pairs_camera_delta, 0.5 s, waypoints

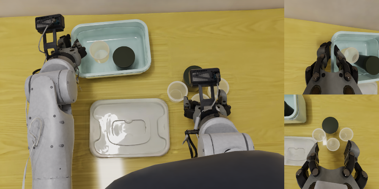R 157 10 929, -4 -44 90, 100 -7 1, 85. L -192 -144 999, 3 -53 84, 98 -13 -12, 8. Camera 1008, 0 -24 -97

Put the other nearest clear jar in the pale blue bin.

R: position x=+6 y=+6 z=+8 rotation rx=+0.1 ry=+0.0 rz=+0.4 grip=+1 | L: position x=+0 y=+0 z=+0 grip=-8
